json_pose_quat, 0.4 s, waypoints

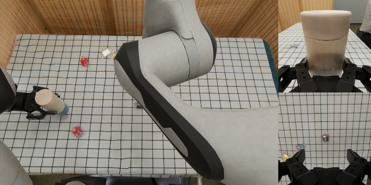R 431 -22 310, -1 0 -100, -100 -7 1, 85. L 357 366 128, 9 -96 -27, -100 -9 0, 60. Camera 157 5 861, 36 3 -93, 9 -100 0
{"right": {"position": [0.431, -0.022, 0.310], "rotation": [0.001, 0.732, -0.681, -0.004], "gripper": 0.085}, "left": {"position": [0.357, 0.366, 0.128], "rotation": [0.408, 0.586, -0.538, 0.447], "gripper": 0.060}}

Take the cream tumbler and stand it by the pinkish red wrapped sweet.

{"right": {"position": [0.430, -0.023, 0.308], "rotation": [0.002, 0.734, -0.679, -0.005]}, "left": {"position": [0.352, 0.378, 0.090], "rotation": [0.414, 0.582, -0.539, 0.446], "gripper": 0.020}}
